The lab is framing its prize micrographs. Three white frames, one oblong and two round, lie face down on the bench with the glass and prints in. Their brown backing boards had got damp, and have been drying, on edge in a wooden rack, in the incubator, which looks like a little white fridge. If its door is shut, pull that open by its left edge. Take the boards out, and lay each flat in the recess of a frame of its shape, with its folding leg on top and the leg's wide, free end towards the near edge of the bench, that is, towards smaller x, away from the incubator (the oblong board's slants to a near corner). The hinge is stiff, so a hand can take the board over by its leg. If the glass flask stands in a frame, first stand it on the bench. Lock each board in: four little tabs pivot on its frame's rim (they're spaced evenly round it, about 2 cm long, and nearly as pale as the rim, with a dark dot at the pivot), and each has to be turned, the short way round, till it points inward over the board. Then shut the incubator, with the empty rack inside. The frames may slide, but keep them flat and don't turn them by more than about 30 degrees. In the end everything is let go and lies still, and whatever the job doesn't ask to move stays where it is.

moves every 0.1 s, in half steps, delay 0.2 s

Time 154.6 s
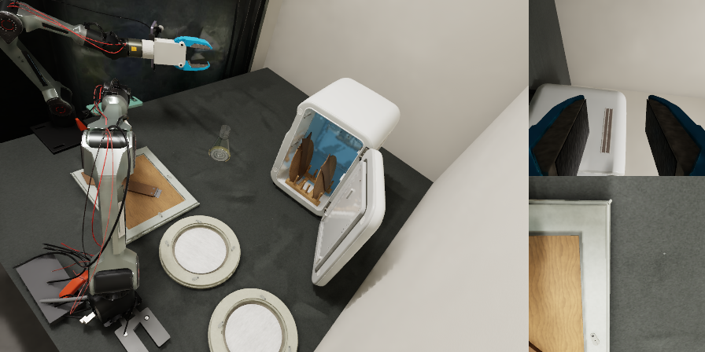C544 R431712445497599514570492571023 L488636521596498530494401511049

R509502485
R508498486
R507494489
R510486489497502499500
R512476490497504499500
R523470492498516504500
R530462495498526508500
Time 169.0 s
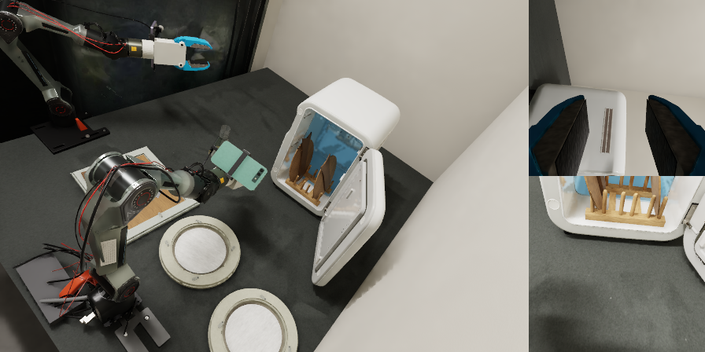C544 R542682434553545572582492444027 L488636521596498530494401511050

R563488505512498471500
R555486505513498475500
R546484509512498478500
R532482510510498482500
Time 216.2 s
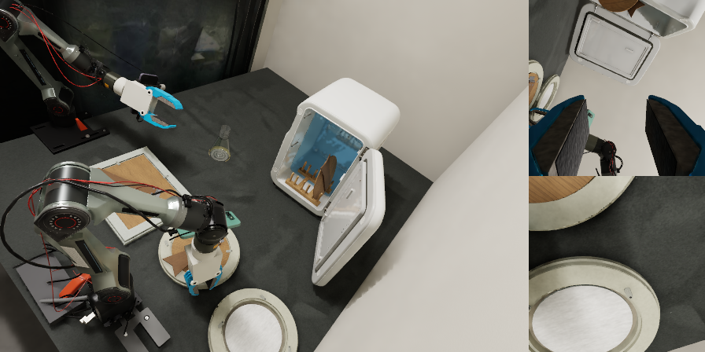C544 R514711343510599497587493548026 L473660453589500455520410538049

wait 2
R501504502
R500512500
R500510500
R496510500
R493508500
R492508498
R489506502
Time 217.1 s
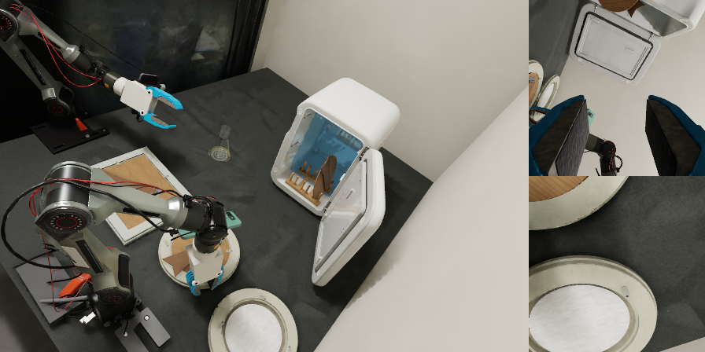C544 R515711344511599497587491548026 L473660453589500455520410538049

R489506505
R487506506
R486506509
R484506508502504503500
R483506506502508503500
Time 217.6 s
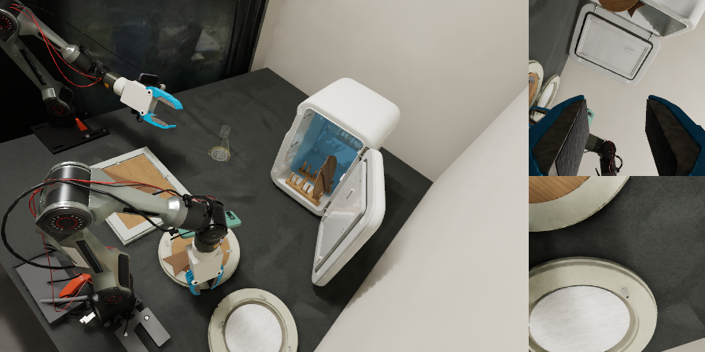C544 R515711344511599497587492548026 L473660453589500455520410538049

R480506506502522503500
R478506507502532503500
R479506504502540503500
R479506504501542502500
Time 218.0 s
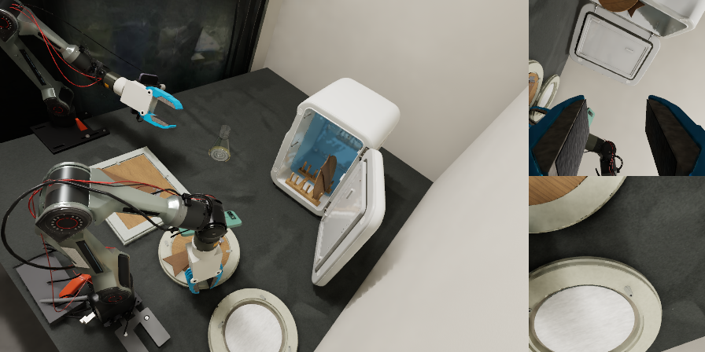C544 R514711345511599497590492542026 L473660453589500455520410538049

R482506505501542502500
R483506503501542502500
R486506504499538503500
R487506506501534502500
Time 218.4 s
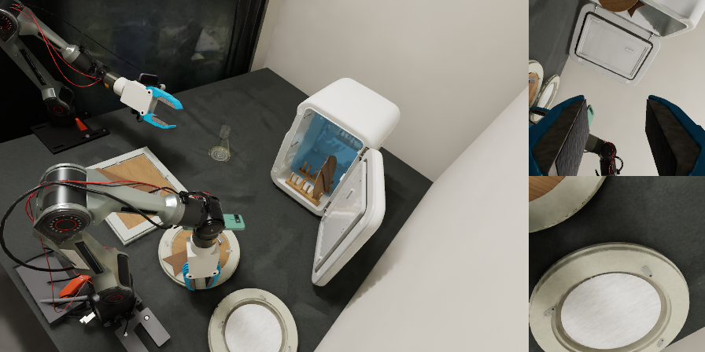C544 R513711346509599495598492520026 L473660453589500455520410538049

R492504510501522502500
R496504509501510502500
R499504510
R502504511
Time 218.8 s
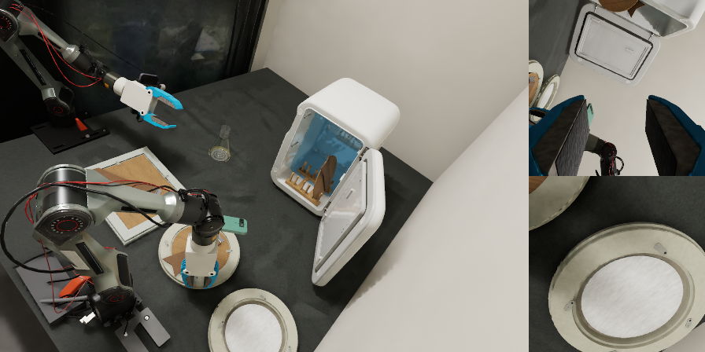C544 R511712346508600494600492502026 L473660453589500455520410538049

R503504512
R504506514
R504506514
R506506513
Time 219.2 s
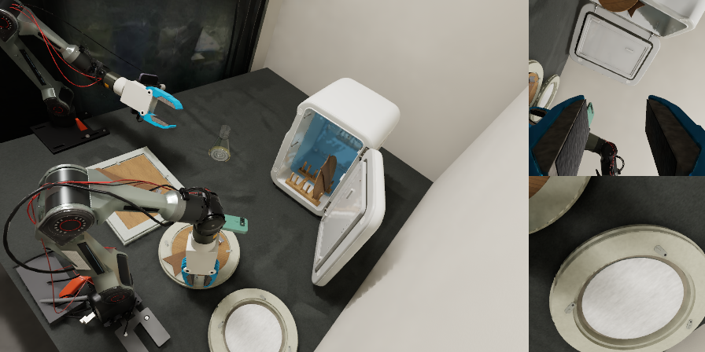C544 R512712348507600494600493502026 L473660453589500455520410538049

R506504513
R506504513
R506504510
R504504507
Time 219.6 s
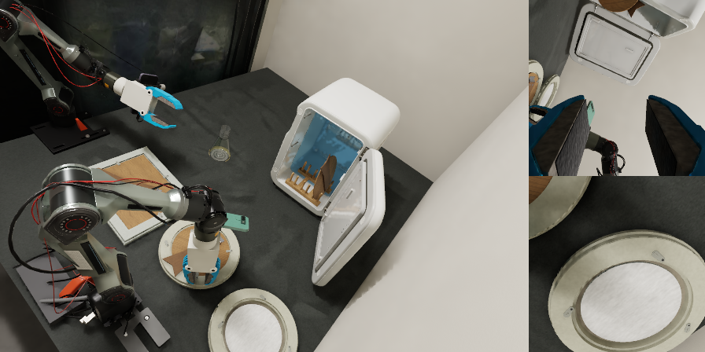C544 R512712349507600494600493502026 L473660453589500455520410538049

R503504505
R502504503
R500502504
R499500503
R499496503
R498492501
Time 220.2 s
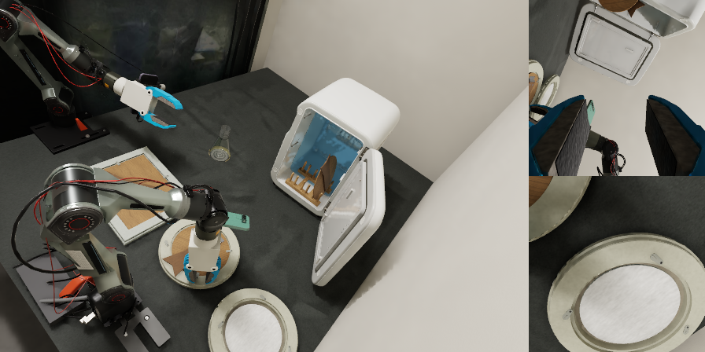C544 R513712350507600494600493502026 L473660453589500455520410538049

R494484506
R489474509502498499500
R471466525507490496500
R453462542510482494500
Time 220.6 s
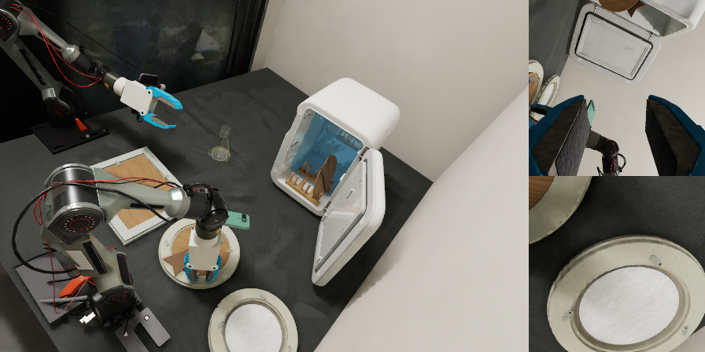C544 R513711351508600494600492502026 L473660453589500455520410538049

R434470553512476497500
R423482554512476500500
R422488549512476500500
R424490548509476504500
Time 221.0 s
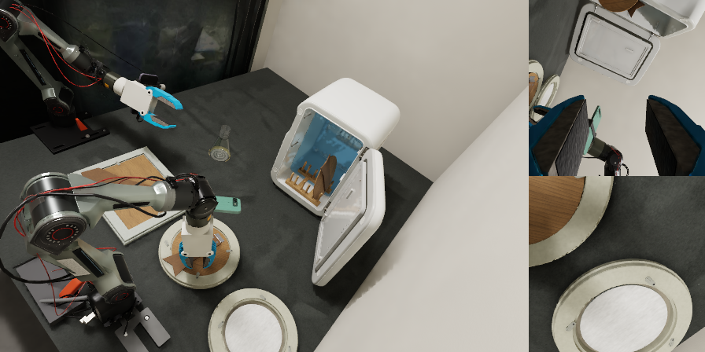C544 R507706359512599501599488512026 L473660453589500455520410538049

R424492548509474506500
R427494549507474507500
R431498541504476507500
R443500534503482508500
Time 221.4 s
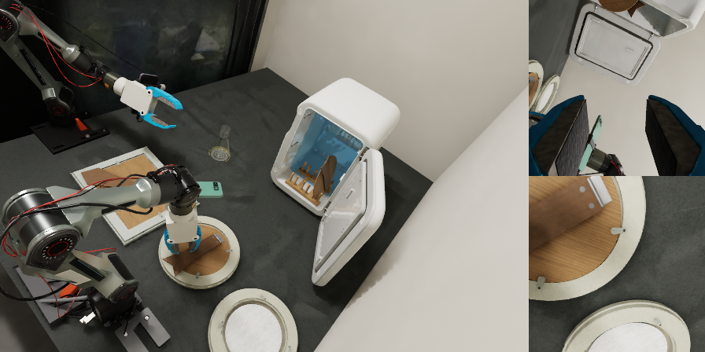C544 R496705369510599509596488526026 L473660453589500455520410538049

R455502526502486506500
R465502522502488506500
R476508518502492503500
R484512512501494502500
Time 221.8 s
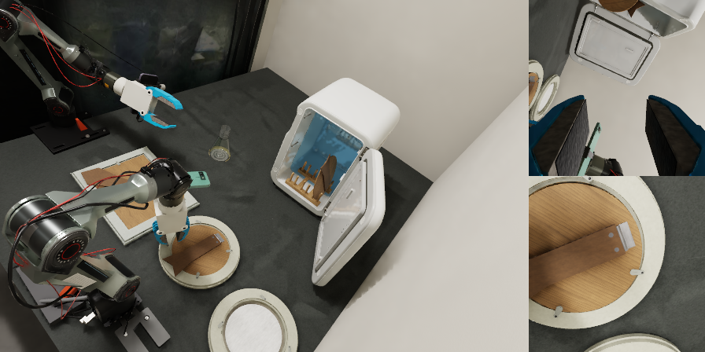C544 R487706375505599511593491536026 L473660453589500455520410538049

R488514507
R487516501499496503500
R491518496
R492518495
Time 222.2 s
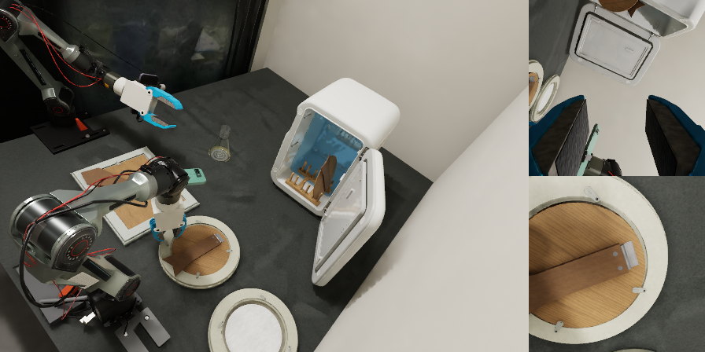C544 R485707378504599512592491539026 L473660453589500455520410538049

R496518493
R498512494
R498508494
R497504495
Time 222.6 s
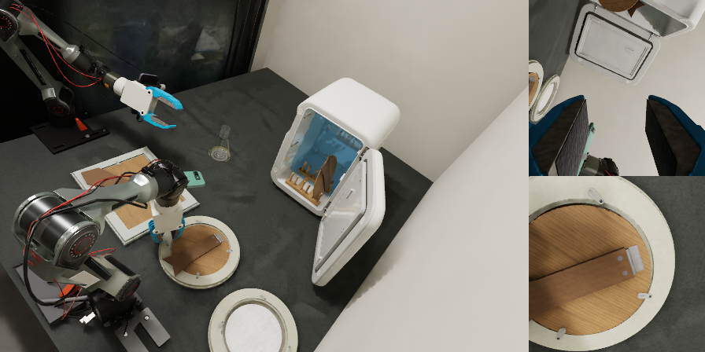C544 R484710378503599512592493539026 L473660453589500455520410538049

R497502495
R497502495
R497502492
R498502494
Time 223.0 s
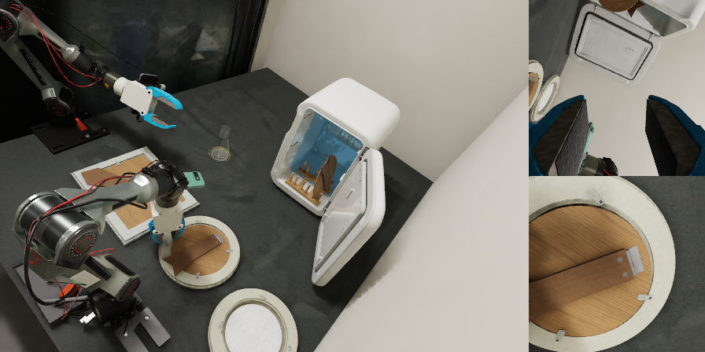C544 R484710378503599513592492539026 L473660453589500455520410538049

R497500495
hold
hold
hold
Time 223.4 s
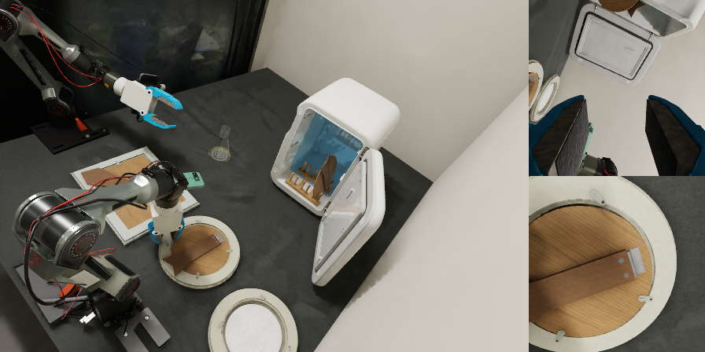C544 R484711377503599512591493540026 L473660453589500455520410538049

hold
R501504497
R503510498
R504508500
R504504502
R505504504
R504504502
R508504505
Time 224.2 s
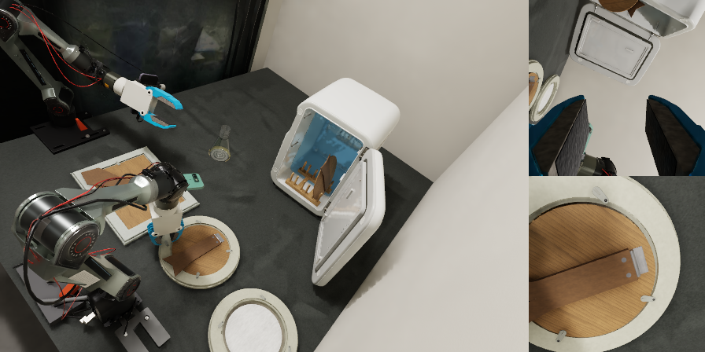C544 R483711377502599512591493541026 L473660453589500455520410538049

R511504507
R514504508
R515504509
R519502512501504497500
R520502513501506497500
R524502511501518497500
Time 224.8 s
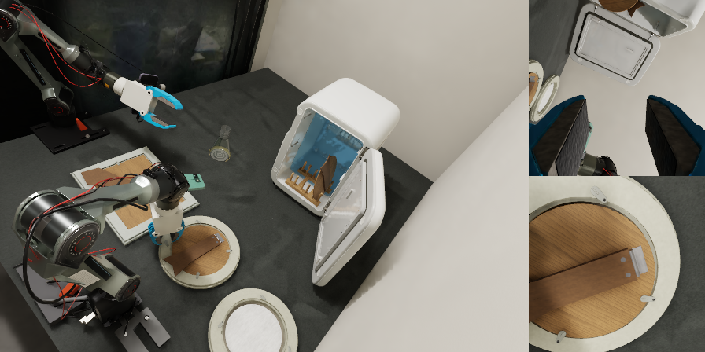C544 R483711377501599512591494540026 L473660453589500455520410538049

R528502511501526497500
R530502510501532497500
R532502510500534496500
R533502507501534494500
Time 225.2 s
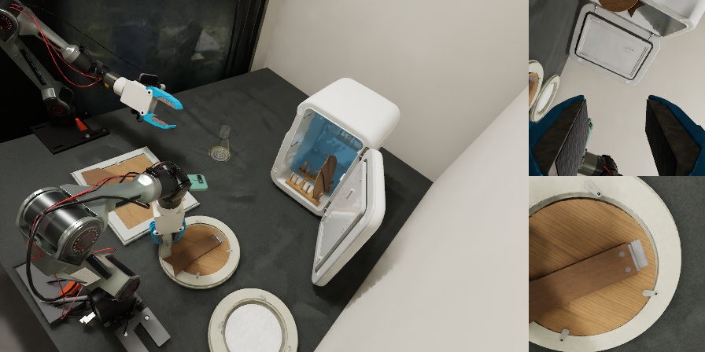C544 R484712378501599511594495532026 L473660453589500455520410538049

R535502506501534494500
R534502505501526494500
R532502501501518494500
R531502500501510494500
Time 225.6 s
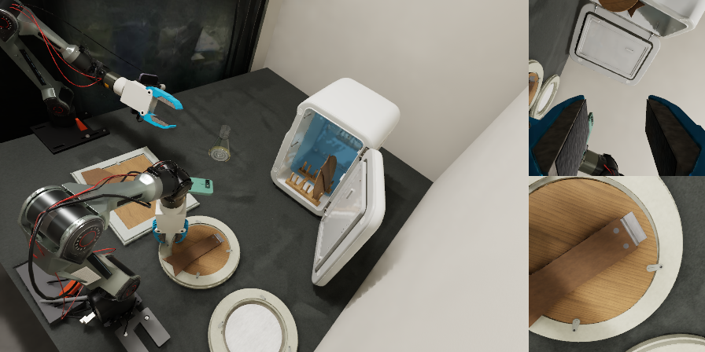C544 R487712378503599511599496514026 L473660453589500455520410538049

R529504498498504494500
R526504496
R526504496
R527504495
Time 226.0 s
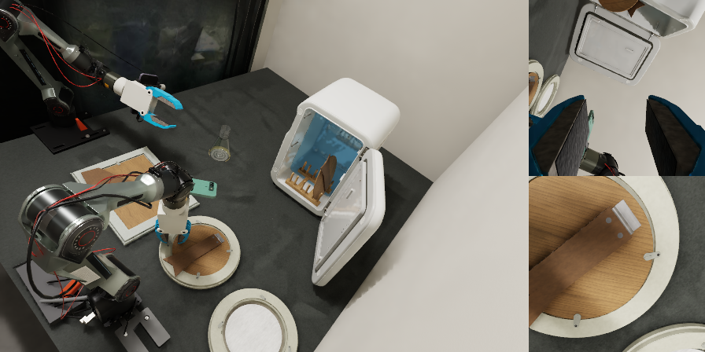C544 R489712378504599511600496508026 L473660453589500455520410538049

R526504493
R526504493
R526504493
R523504492
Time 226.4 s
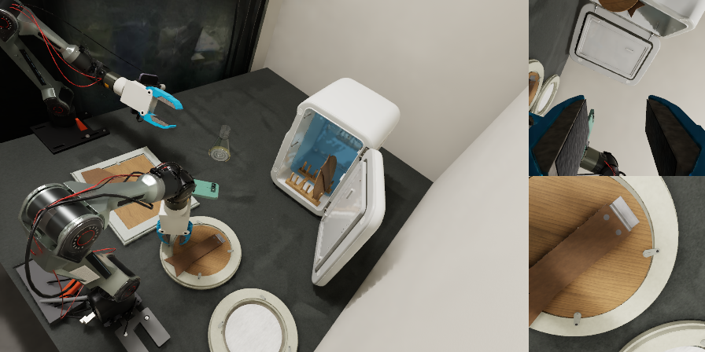C544 R490712377504599511600495507026 L473660453589500455520410538049

R520504494
R518504495
R516504495
R514502500
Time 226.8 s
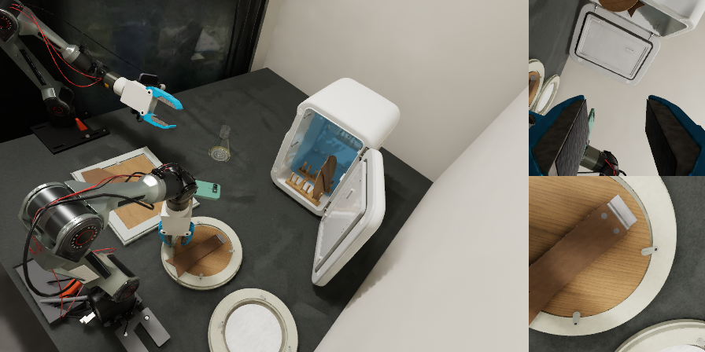C544 R491712377504599511600495507026 L473660453589500455520410538049

R515500505
R514496503
R512492504
R513482509501502497500
R513472513501504497500
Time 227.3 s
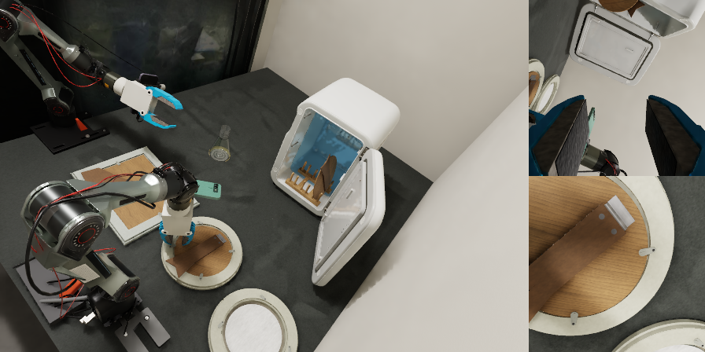C544 R492711377505599510600495507026 L473660453589500455520410538049

R523466533500516500500
R534466550498528501500
R543474565498536501500
R546482573498540501500
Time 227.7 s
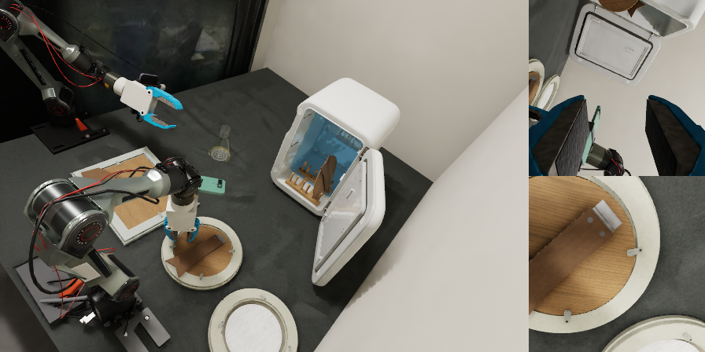C544 R495708380506599510600493504026 L473660453589500455520410538049

R534488557498534501500
R531494553500532500500
R528496548502530499500
R528496548503528501500
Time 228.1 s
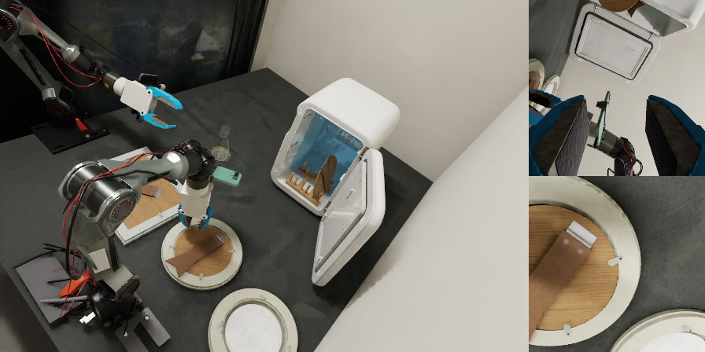C544 R503706390508599508599494484026 L473660453589500455520410538049

R521496541504522500500
R519498538503518498500
R516502533503516498500
R515504531503514498500
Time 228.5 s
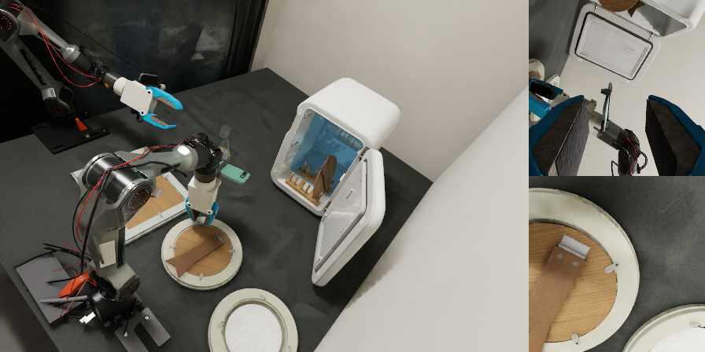C544 R507707396508600506595494471026 L473660453589500455520410538049

R514504529505512497500
R510500527505508497500
R507502522503506498500
R505506518
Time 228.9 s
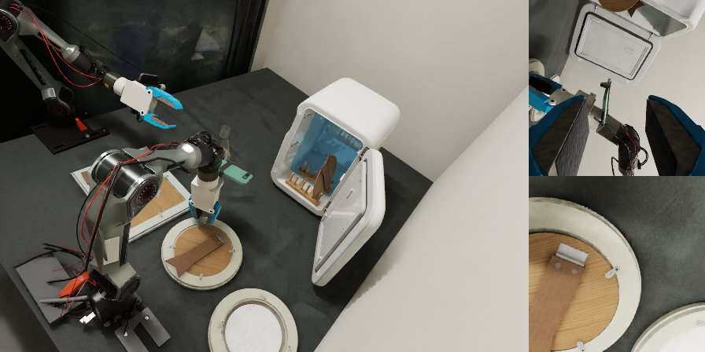C544 R508709398509599505593494464026 L473660453589500455520410538049

R504508514
R504504514
R502502511
R500500507
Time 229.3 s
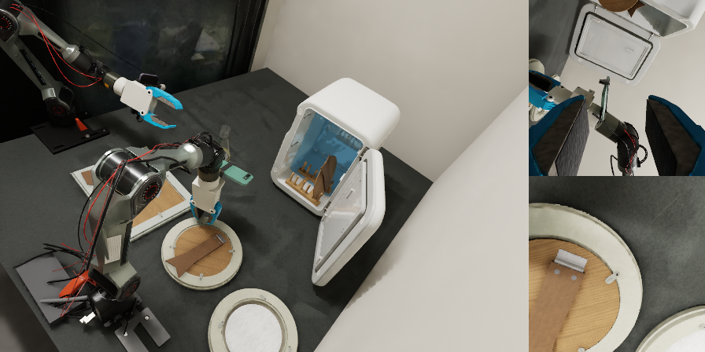C544 R509710400509599505593493463026 L473660453589500455520410538049

R497500507
R497500507
R499500506
R498500504
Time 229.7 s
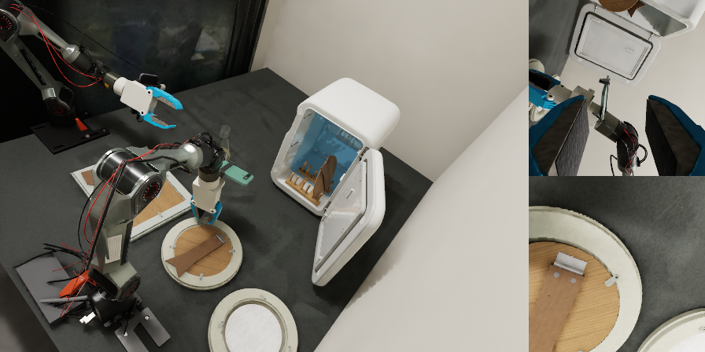C544 R510710400510599506593493463026 L473660453589500455520410538049

hold
hold
hold
hold
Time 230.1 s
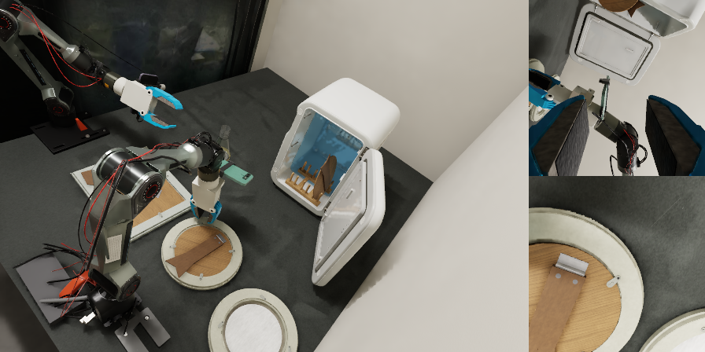C544 R509711400510599506592493462026 L473660453589500455520410538049

hold
R506504498
R511512495
R510510496
R507508496
R505504497
R505504497
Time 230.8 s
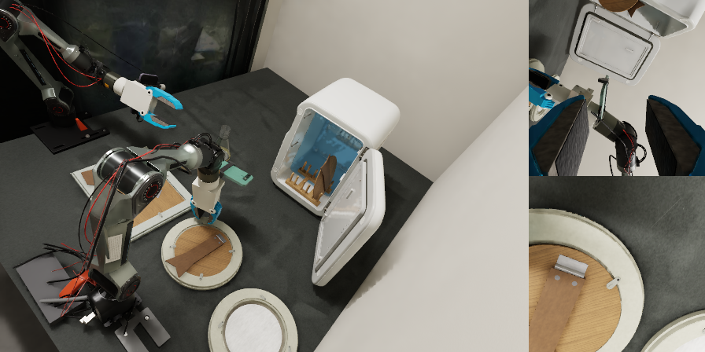C544 R510711401510599506592493462026 L473660453589500455520410538049

R503504493
R502504492
R500504488
R500504486
R497504483500494500500
R494506483498488501500
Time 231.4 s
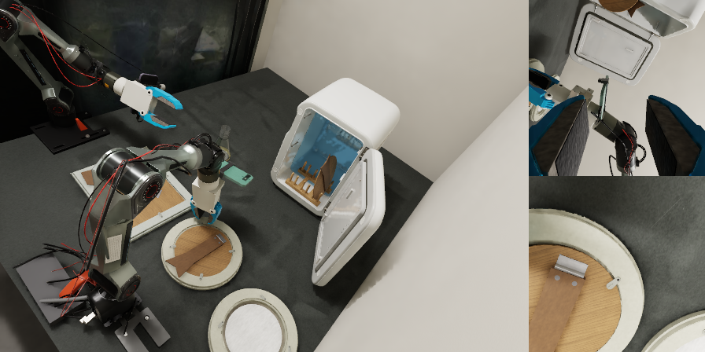C544 R510711401510599507592493462026 L473660453589500455520410538049

R491506482498474501500
R488506481496464500500
R487506480496456500500
R485506481494454502500
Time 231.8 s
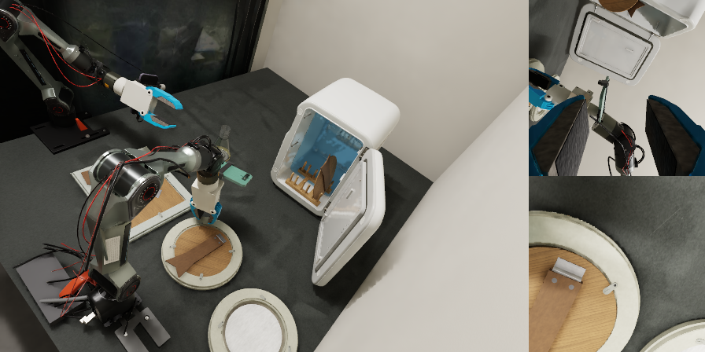C544 R510711400510599510595493470026 L473660453589500455520410538049

R484506479494452502500
R483506477494452502500
R486506474493456504500
R487506473493460504500
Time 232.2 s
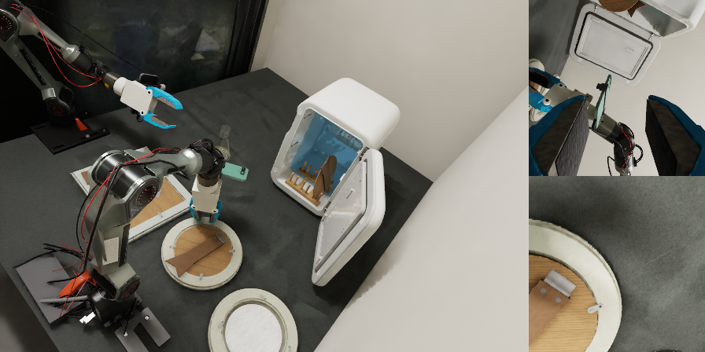C544 R509711401510599512599491494026 L473660453589500455520410538049

R489506471493474504500
R490506473493486504500
R493506471493496504500
R497506469493498504500
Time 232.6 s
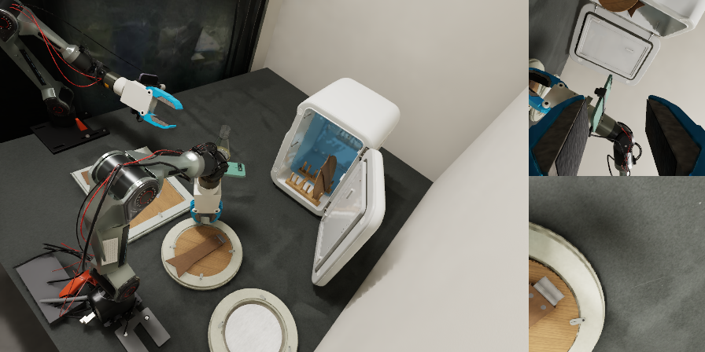C544 R509711400508599514599490513026 L473660453589500455520410538049

R499506468493498504500
R499508468493498504500
R499508468493498504500
R499508468495498503500
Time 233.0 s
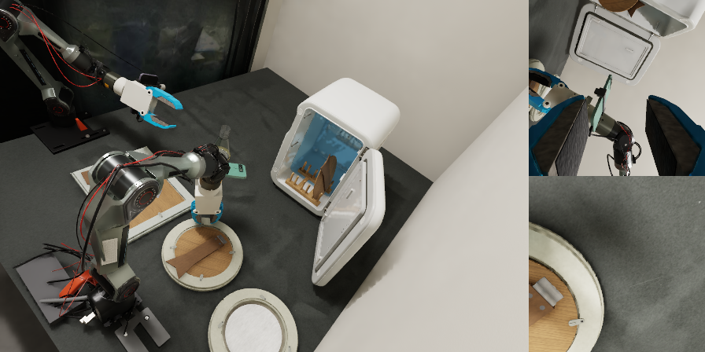C544 R510711399507599514599491513026 L473660453589500455520410538049

R497506466494498502500
R499508465492496503500
R497508469492498503500
R497506473492496503500
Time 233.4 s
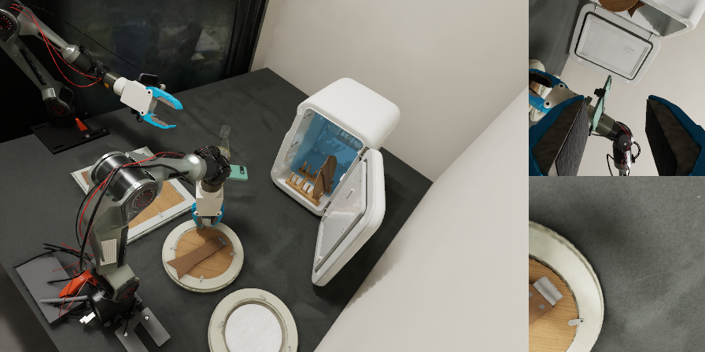C544 R511711397507599514599491513026 L473660453589500455520410538049

R495506477494498502500
R493506478494498502500
R493504478495498503500
R491502478495498503500
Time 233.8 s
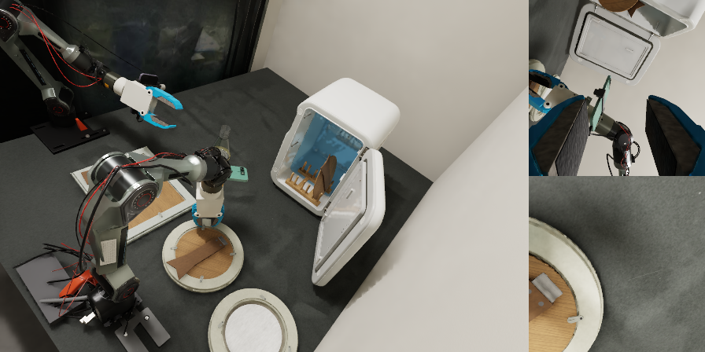C544 R511711397507599514599491513026 L473660453589500455520410538049

R491498482495498503500
R491492489
R494482494
R497470499
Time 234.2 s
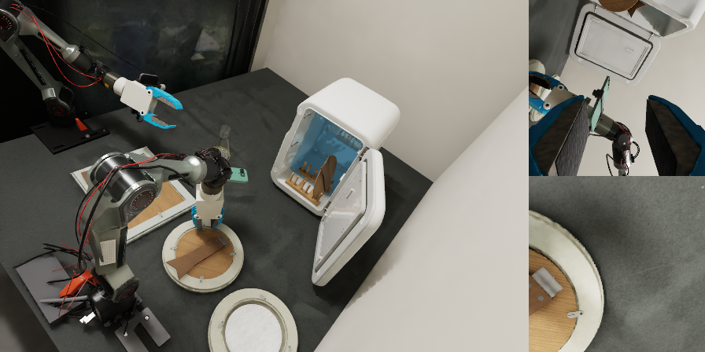C544 R511712394506599512599492514026 L473660453589500455520410538049

R509450506502500499500
R521432518507500496500
R533416522510502494500
R537408521510502494500
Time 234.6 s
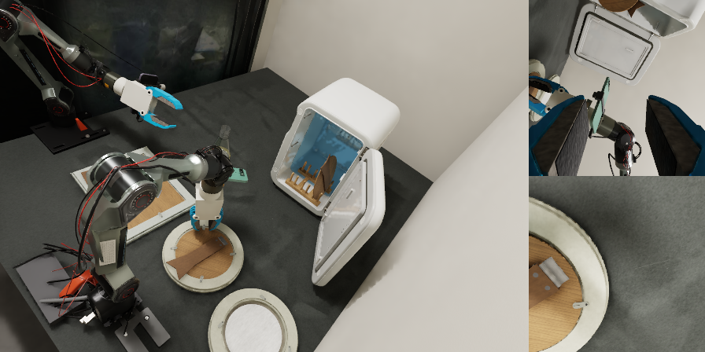C544 R510709392504600509599495516026 L473660453589500455520410538049

R535412518508502495500
R527422513507500496500
R516446511507500496500
R508466509505500497500
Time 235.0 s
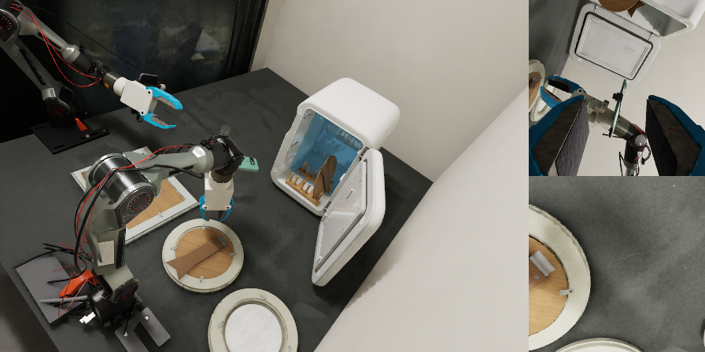C544 R515699394506599511599492515026 L473660453589500455520410538049

R505478511
R505480511505500497500
R506480513505500497500
R504480514505500497500
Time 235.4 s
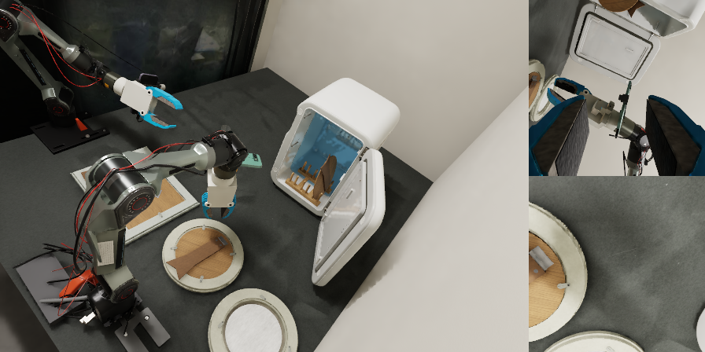C544 R516695394506599511599492515026 L473660453589500455520410538049

R503482512
R500488507
R498494504
hold
